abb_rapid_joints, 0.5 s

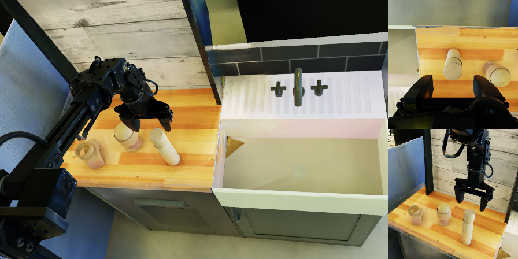R joints 5 8 18 2 63 1, 308 26 241, 0 0 -100, -5 100 0, 56. Camera 7 -250 803, 44 29 -85, 16 -96 -24
MoveAbsJ [4.7,8.2,17.7,1.6,62.9,0.9], vmax, fine, tool0;
g_MoveTo 56.0;

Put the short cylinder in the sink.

MoveAbsJ [5.0,9.0,21.8,1.4,58.0,0.5], vmax, fine, tool0;
